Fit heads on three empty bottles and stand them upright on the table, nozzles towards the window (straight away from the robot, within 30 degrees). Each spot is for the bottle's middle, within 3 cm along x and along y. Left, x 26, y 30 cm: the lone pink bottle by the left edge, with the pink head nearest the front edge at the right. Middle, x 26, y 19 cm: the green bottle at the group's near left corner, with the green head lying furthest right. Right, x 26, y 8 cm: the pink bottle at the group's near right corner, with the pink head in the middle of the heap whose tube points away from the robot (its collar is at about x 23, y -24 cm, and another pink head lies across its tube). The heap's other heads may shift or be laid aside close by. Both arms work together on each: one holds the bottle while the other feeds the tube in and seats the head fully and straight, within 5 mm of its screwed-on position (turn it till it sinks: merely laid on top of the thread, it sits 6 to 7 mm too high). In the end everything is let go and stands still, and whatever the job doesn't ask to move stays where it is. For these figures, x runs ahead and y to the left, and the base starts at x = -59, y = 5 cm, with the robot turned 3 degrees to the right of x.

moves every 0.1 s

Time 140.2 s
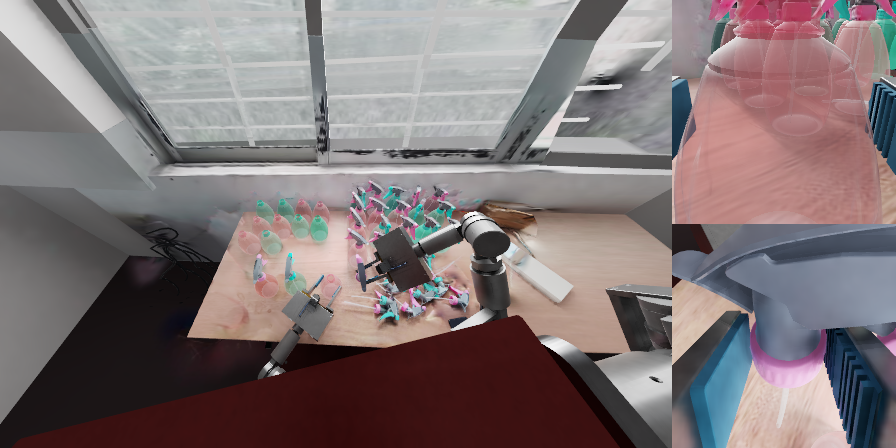C550 R515629309425566492462467587030e590622273 L495663318556500583583500444068e429625207 E489551

R468474523478525517500e493504490
R475476523479523517500e494503490
R481480522482519515500e495503489
R487483520485515512500e496502493
R492488515489511509500e497501495
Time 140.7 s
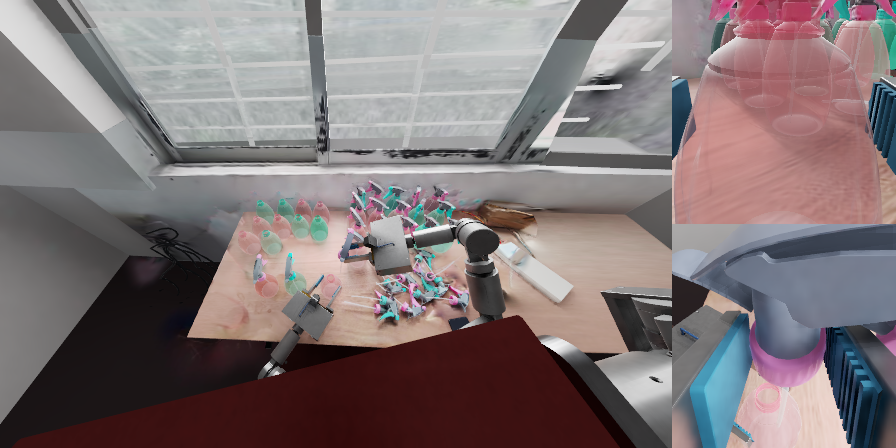C550 R504618321409542505503496600030e588624269 L495663318556500583583500444068e429625207 E489551

R496493508494506505500e498501497
R499498503498502501500e499500500
hold
hold
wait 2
R493504497500500501500e495501494
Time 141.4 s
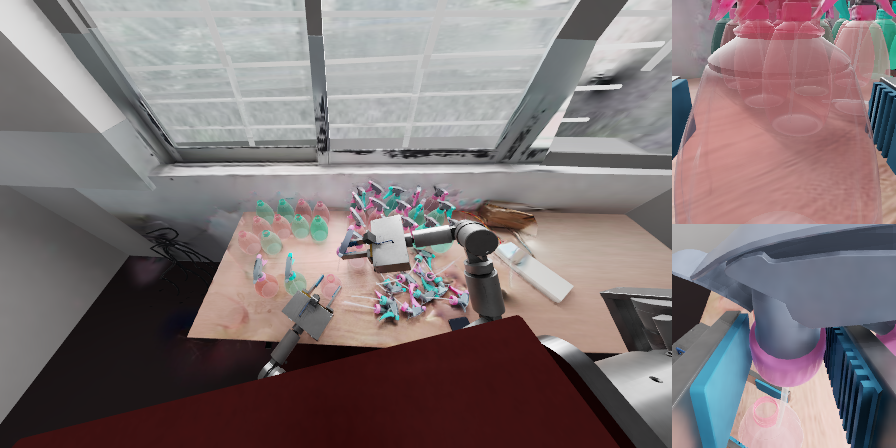C550 R503617322408539507507499600030e587624267 L495663318556500583583500444068e429625207 E489551

R482511491500500503500e486503482
R480511490e485503481
R490506494e493501491
R498501499
hold
